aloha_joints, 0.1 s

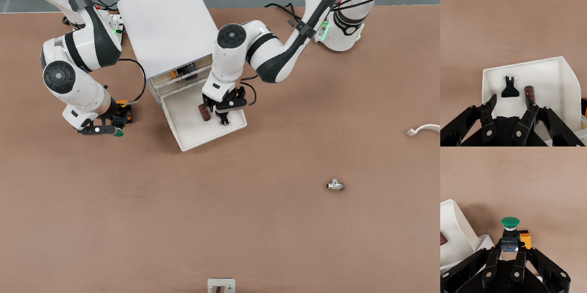R joints 16 5 5 -128 5 123 15, 445 -332 174, -18 -1 -98, 7 -100 -1, 39. L joints -40 24 -14 -111 6 138 -69, 393 17 138, 3 -9 -100, 22 -97 9, 72. Camera 865 30 1038, -34 -2 -94, 0 100 -2
[-0.700, 0.415, -0.236, -1.935, 0.112, 2.417, -1.207, 0.80, 0.287, 0.088, 0.093, -2.227, 0.083, 2.144, 0.268, 0.44]

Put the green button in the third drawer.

[-0.674, 0.322, -0.248, -1.977, 0.079, 2.358, -1.166, 1.00, 0.319, 0.131, 0.121, -2.132, 0.075, 2.068, 0.284, 0.00]
